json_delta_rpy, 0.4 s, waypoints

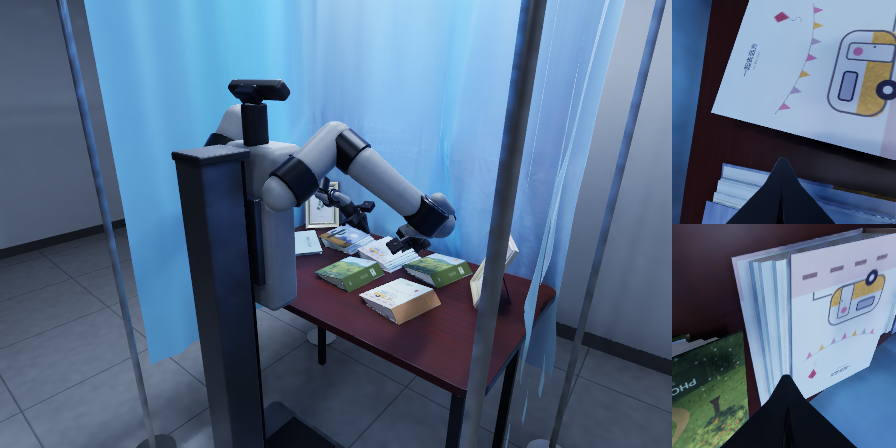R 482 -133 72, 28 54 -79, 13 80 59, 0. L 527 55 80, 37 -51 -78, -92 -10 -38, 0. Camera -636 -760 626, 72 60 -34, 64 -77 0

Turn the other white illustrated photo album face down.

{"right": {"position": {"x": 16.7, "y": -2.6, "z": 8.6}, "rotation": {"roll": 1.0, "pitch": -1.1, "yaw": 0.0}}, "left": {"position": {"x": 7.4, "y": 0.3, "z": 1.0}, "rotation": {"roll": -0.8, "pitch": 1.0, "yaw": -0.7}}}
